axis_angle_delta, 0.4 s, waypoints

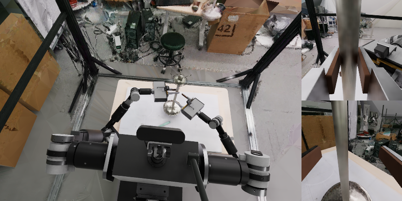R 503 -138 233, 64 76 -9, 76 -64 0, 74. L 512 -109 312, 18 -98 -9, -98 -18 0, 18. Camera -127 26 1352, 47 3 -88, 10 -99 2

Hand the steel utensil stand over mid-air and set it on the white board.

right position: 1.1 1.5 0.2; rotation: 0.99 0.12 -0.04 0.1
left position: -0.1 -2.1 0.1; rotation: -0.74 -0.62 -0.25 0.3; gripper: 0.0
